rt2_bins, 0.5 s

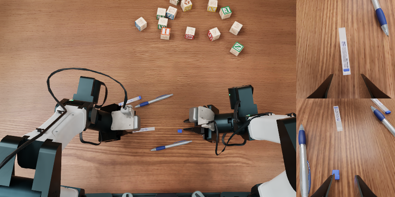R 229 -74 32, 7 84 -54, 100 -8 1, 24. L 223 107 39, -1 -64 -77, -100 1 1, 29. Camera 30 54 898, 32 -1 -95, -1 -100 0

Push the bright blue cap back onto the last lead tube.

0 128 128 128 128 129 129 189 128 128 128 128 128 128 174
